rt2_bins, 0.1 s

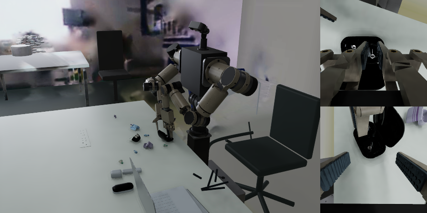R 276 28 45, 11 60 -79, 98 -17 1, 75. L 262 101 42, -15 -4 -99, -28 96 0, 15. Camera 904 1675 854, -32 -88 -34, -94 34 0

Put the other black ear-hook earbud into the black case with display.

0 128 128 128 128 128 128 3 128 128 126 128 128 128 255
